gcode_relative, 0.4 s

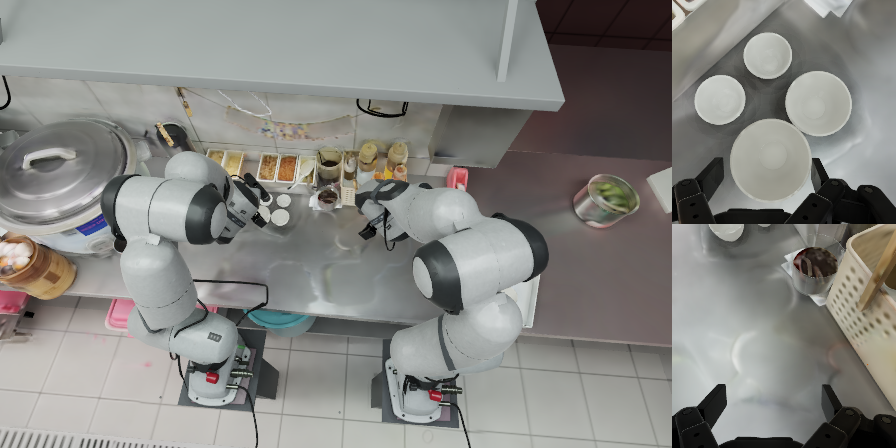R 442 -133 113, 20 38 -90, 89 -46 0, 88. L 483 270 43, 21 -21 -96, -72 -70 0, 84. Camera -151 -48 1221, 47 2 -88, 7 -100 2

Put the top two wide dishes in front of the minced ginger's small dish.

T1 G91 G1 X0.0 Y0.0 Z0.0 A0.0 B0.0 C0.0 S88.3
T2 G91 G1 X-0.1 Y0.2 Z-0.3 A0.0 B0.0 C0.0 S83.3
